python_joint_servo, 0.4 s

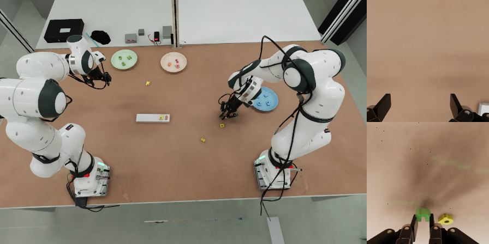R joints 10 16 13 -148 58 142 27, 303 -279 27, -31 48 -82, -84 -55 -1, 22. L joints 58 -11 -65 -139 -12 134 1, 471 476 186, 0 1 -100, 1 -100 -1, 89. Camera -311 2 1197, 45 -2 -89, -4 -100 0
right.servo_j([0.183, 0.274, 0.228, -2.581, 1.018, 2.473, 0.470])
right.gripper.move(0.022)
left.servo_j([1.012, -0.190, -1.133, -2.427, -0.212, 2.335, 0.026])
left.gripper.move(0.089)

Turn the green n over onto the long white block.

right.servo_j([0.202, 0.075, 0.232, -2.607, 0.803, 2.347, 0.641])
right.gripper.move(0.000)
